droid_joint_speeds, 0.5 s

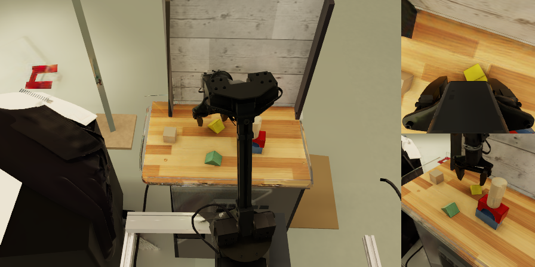R joints 11 17 23 4 42 -9, 329 60 44, 14 4 -99, 28 -96 1, 55. Camera -298 70 809, 60 2 -80, 2 -100 0

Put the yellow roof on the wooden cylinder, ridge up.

[0.03, 0.08, -0.13, 0.00, 0.21, -0.53, 0.00]
